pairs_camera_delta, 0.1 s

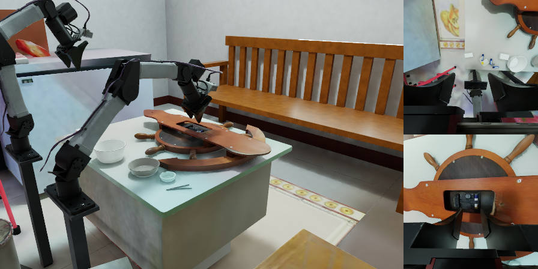R -26 -74 1332, 33 54 77, 67 44 -59, 46. L -551 -300 1349, 34 69 64, 72 25 -65, 87. Camera 513, 0 -94 -35

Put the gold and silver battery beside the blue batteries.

R: position x=+9 y=+10 z=+12 rotation rx=+0.6 ry=+0.4 rz=+0.0 grip=-1
